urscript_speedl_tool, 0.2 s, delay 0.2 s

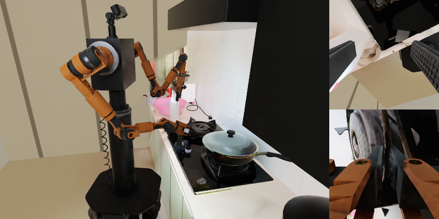R 200 663 1323, 64 51 57, -38 86 -34, 7. L 107 457 1480, -10 99 3, -30 0 -95, 71. Camera 703, 0 34 94, 100 0 0

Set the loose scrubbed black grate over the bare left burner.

speedl(in_tool([0.000, -0.007, -0.003, 0.01, 0.00, 0.03]), a=5) # right
rq_move(190) # right
speedl(in_tool([0.000, 0.000, 0.000, 0.00, 0.00, 0.00]), a=5) # left
rq_move(4) # left
